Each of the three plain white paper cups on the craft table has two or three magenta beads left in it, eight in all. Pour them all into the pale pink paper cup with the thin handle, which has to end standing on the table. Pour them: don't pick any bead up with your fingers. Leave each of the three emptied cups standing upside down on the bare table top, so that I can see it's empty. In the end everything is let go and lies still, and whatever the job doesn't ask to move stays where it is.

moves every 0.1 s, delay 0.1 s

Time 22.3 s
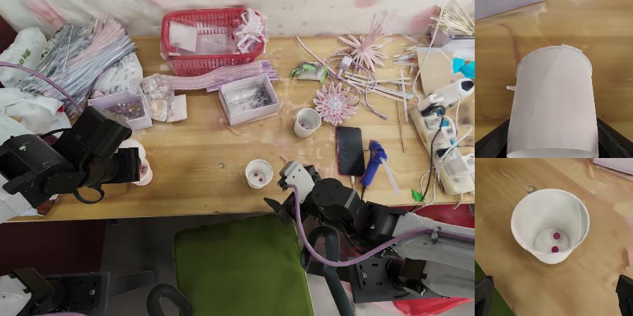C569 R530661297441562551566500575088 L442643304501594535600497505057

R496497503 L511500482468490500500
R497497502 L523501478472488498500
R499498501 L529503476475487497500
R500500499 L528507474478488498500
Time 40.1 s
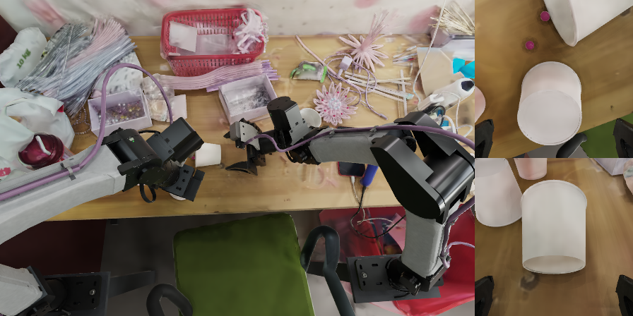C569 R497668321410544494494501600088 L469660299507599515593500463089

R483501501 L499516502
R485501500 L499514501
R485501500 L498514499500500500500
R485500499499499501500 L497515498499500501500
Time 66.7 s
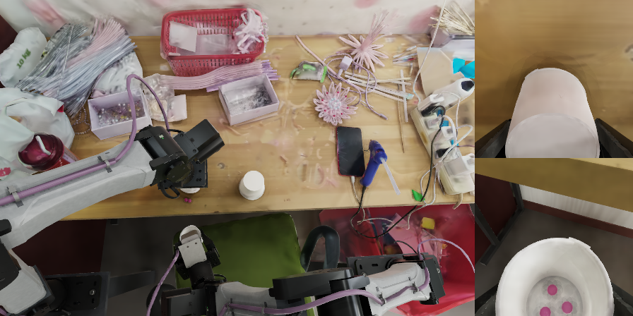C569 R475692269468550581592497538056 L473663301498599516600501505058

R494496516 L497508504
R496498520 L493513502501499500500
R499501520500499498500 L493513498500499500490
R500502517499498498500 L495509496
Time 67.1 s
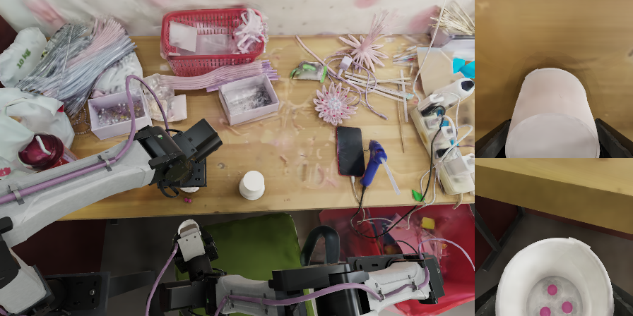C569 R474691274468548582593499537056 L472664302498599516600501505058

R499502510499498498500 L499503495502499499504
R499503506498497498500 L501500493502499498500
R500504502498497498500 L501499490502499498500
R500504500498497498500 L502496490502499498500
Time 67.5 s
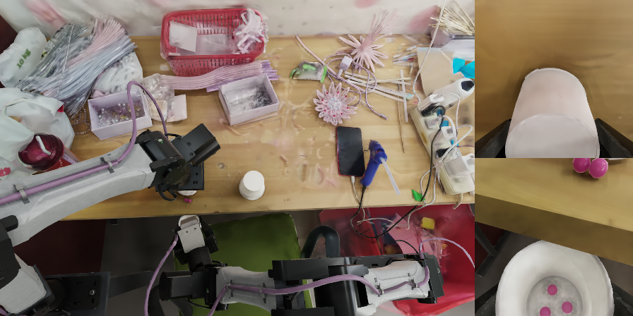C569 R473691278469547582593498536056 L471667300497599515600502505058

R500504499498497498500 L502495491502499497490
R500504499498497498500 L502495490502499498490
R500504499498497498500 L501496489502499498504
R500504499497497499500 L501496489
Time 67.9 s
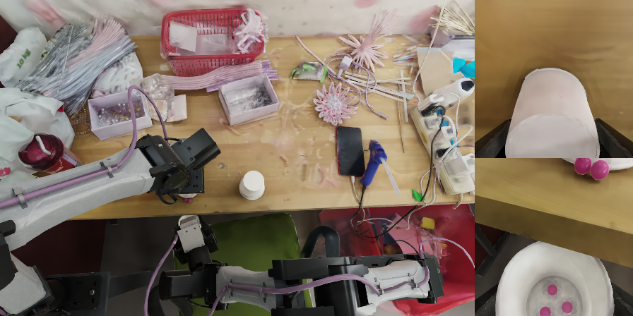C569 R473691278469547582593498537056 L471667299497599515600502505058

R501504499498498499500 L500498489501500499500
R501502500 L499499490
L499499492
R498498500 L499499492500500500490
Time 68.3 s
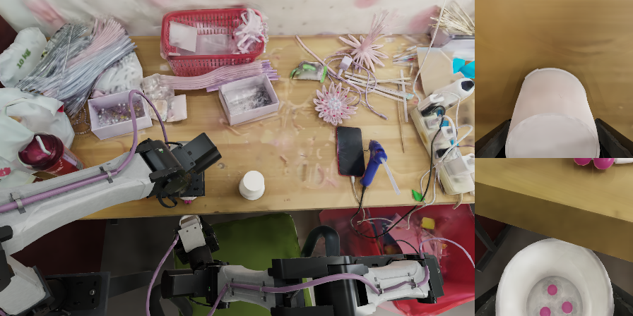C569 R474693278468549581592497538056 L471667297498599516600502505058

R499498500 L499499492499500500504
R499498500 L499499492
R500497500 L499499493
R500498500 L499499492
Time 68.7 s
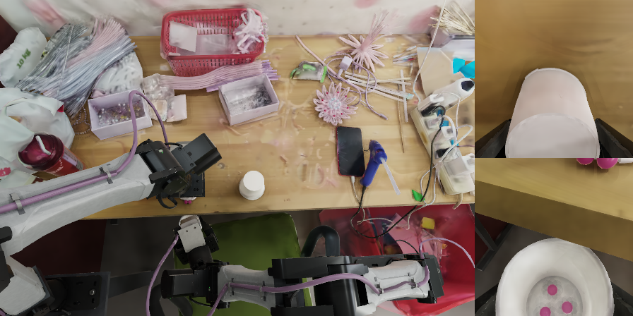C569 R474693278468550581592497539056 L472667297498599516600502505058

R500498500 L498499493
R500498500 L498499494499500500490
R500498500 L498499497500500500504
R500498500 L498499499
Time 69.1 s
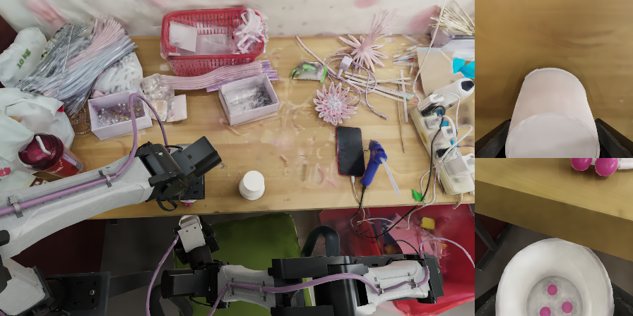C569 R474693278468550581592497539056 L472667295498599516600501505058

R500498500
R499498500 L499499501500500500490
R499497500
R499497500 L500499501500500500504
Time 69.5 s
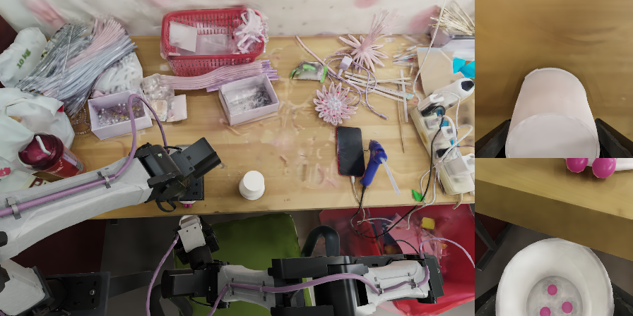C569 R474693278468550581592497539056 L471667295498599515600501505058

R499498500
R499497500
R499498500
R499498500
R499498500 L501497499501499499500
R499498500 L502495497501499499490
R499498500 L502495495501499499504
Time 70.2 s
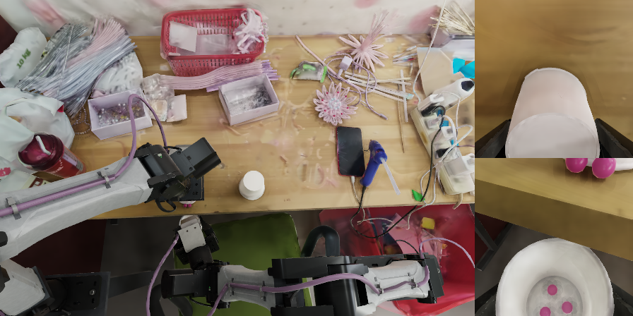C569 R474693278468550581592497539056 L471667295498599515600502505058

R499498500 L503496493
R499498500 L503498491
R499498500 L502499491502499498490
R499498500 L502499495502499498504
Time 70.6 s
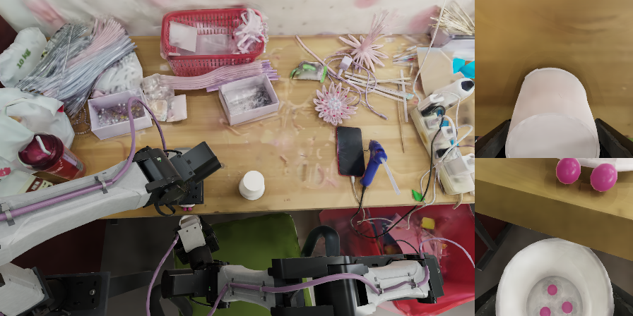C569 R474693278468550581592497539056 L471666292497599515600502505058

R499498500 L503499496502499498500
R499498500 L505499497502499498500
R499498500 L504500497
L504501496502499499490
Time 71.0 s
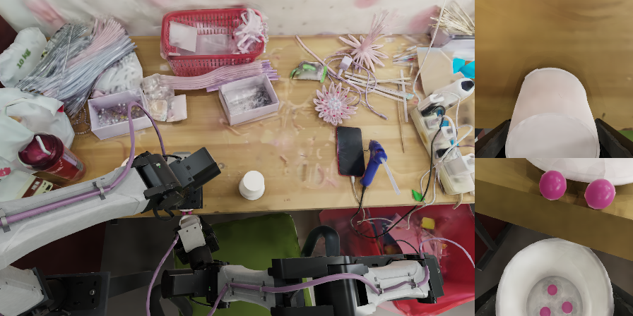C569 R474693278468550581592497539056 L471666290497599514600502505058

R499498500 L503503496
R499498500 L503502498502500499504
R499498500 L503501500
L504500503
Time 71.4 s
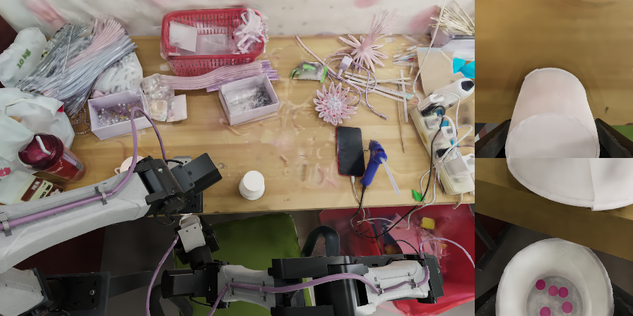C569 R474693278468550581592497539056 L471667288496599514600503505058

L504500503
L504500503
L504500503
L504500503502499498490
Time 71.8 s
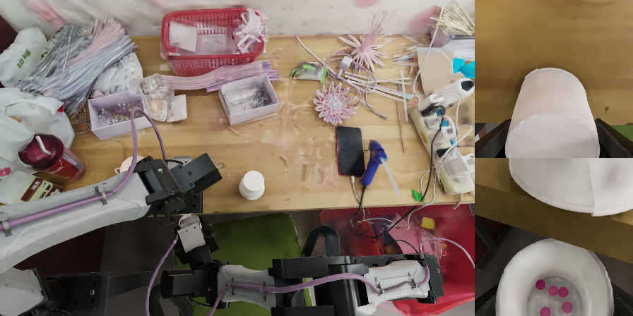C569 R473692278468549581592497539056 L471667287496599514600503504058

L503500503502499498504
L503500503
L502500502
L501499502
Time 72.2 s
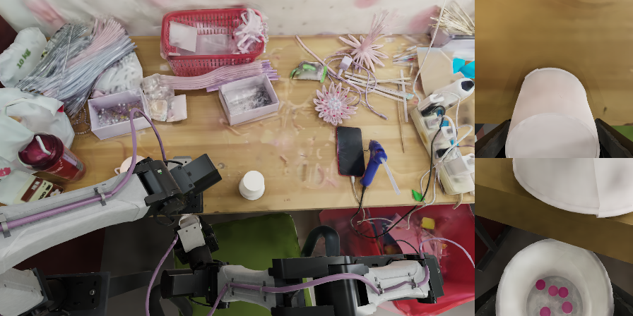C569 R473692278468549581592497539056 L471667288498599515600501505058

L500500501501500500490
hold
L498500500500500501504
hold
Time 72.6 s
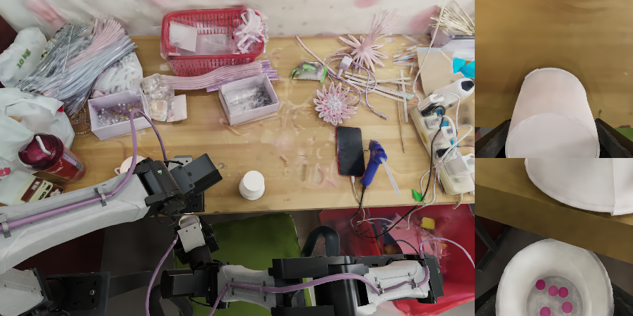C569 R473692278468549581592497539056 L472667288499599516600500505058

hold
R504501497500501499500 L498498501499502501500
R507503494500502499500 L497497503499503502500
R506498485 L497495512499503501500
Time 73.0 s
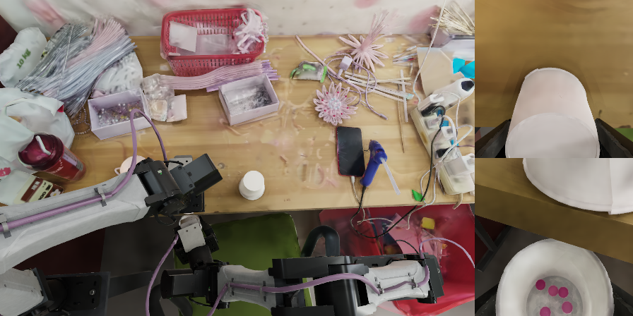C569 R474692278468549581593497538056 L472667288498599516600501505058

R503493476500501501500 L498494520
R500484469 L499494530500501500500
R499476467500498501500 L499498534500500500500
R506466478 L498507524
